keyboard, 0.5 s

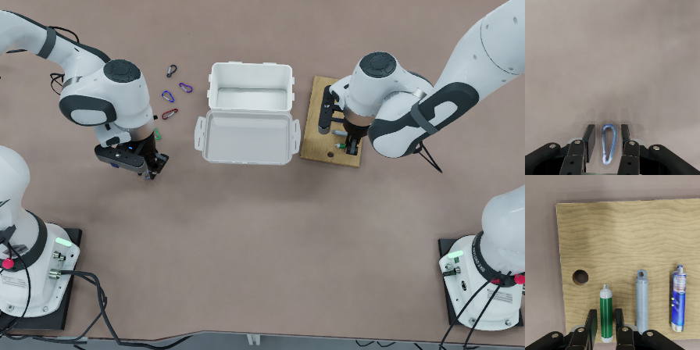R 240 1095 576, 1 100 1, 21 -1 98, 23. L -297 1101 500, -5 98 -19, -94 1 34, 32. Camera 1123, 1 91 41, 100 -1 0

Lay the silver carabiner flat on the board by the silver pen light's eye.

R> d15 r53 w15 L> a1 f1
